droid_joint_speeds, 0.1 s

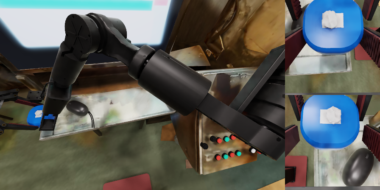R joints -19 96 67 -38 58 70 -48, 490 218 123, 1 58 -81, 100 0 1, 85. L joints 44 47 -61 -86 -92 74 45, 489 247 124, -1 -57 -82, -100 0 1, 73. Camera 293 -39 544, 47 -18 -86, -19 -98 10

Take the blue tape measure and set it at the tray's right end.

[0.01, 0.00, 0.00, 0.00, 0.01, 0.02, 0.01, 0.32, 0.00, 0.00, 0.00, 0.01, 0.00, 0.01, 0.00, 0.32]
